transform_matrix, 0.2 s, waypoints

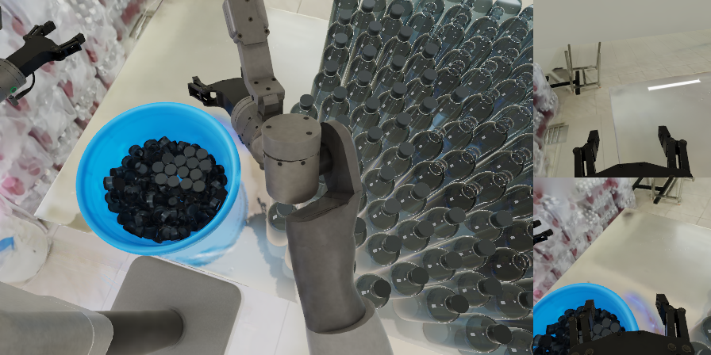R 473 -190 353, 63 59 -49, 60 -78 -16, 72. L 574 222 231, 97 -15 -21, -15 -99 0, 72. Camera 169 -362 799, 34 12 -93, 29 -96 -1
right matrix: 0.482 0.604 0.635 0.473 0.196 -0.781 0.593 -0.190 0.854 -0.162 -0.495 0.353; gripper: 0.072
left matrix: 0.212 -0.151 0.966 0.574 -0.033 -0.989 -0.147 0.222 0.977 0.000 -0.214 0.231; gripper: 0.072

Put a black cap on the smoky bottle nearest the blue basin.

right matrix: 0.487 0.667 0.563 0.444 0.307 -0.735 0.605 -0.121 0.817 -0.122 -0.563 0.343
